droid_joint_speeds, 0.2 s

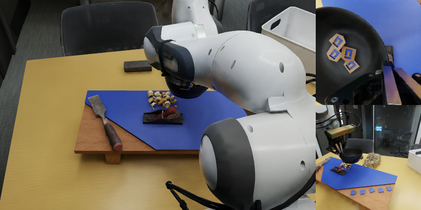R joints 2 -21 0 -134 -5 121 -68, 473 3 249, 12 -5 -99, -95 29 -13, 4. Camera -253 185 920, 70 -9 -71, -13 -99 0

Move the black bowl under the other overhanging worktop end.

[-0.17, -0.06, -0.47, -0.05, -0.07, 0.03, -0.70, 1.00]
